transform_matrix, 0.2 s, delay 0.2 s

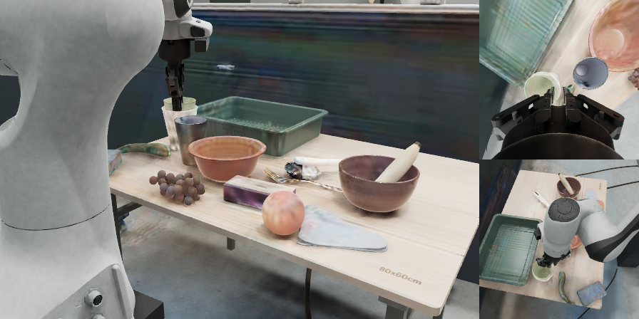R 548 262 133, 12 7 -99, -86 -48 -14, 20. Camera -266 -377 363, 81 47 -35, 50 -87 0
matrix: 0.489 -0.864 0.122 0.548 -0.872 -0.484 0.071 0.262 -0.002 -0.141 -0.990 0.133; gripper: 0.020

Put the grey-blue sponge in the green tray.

matrix: 0.489 -0.864 0.122 0.550 -0.872 -0.484 0.070 0.263 -0.002 -0.140 -0.990 0.136
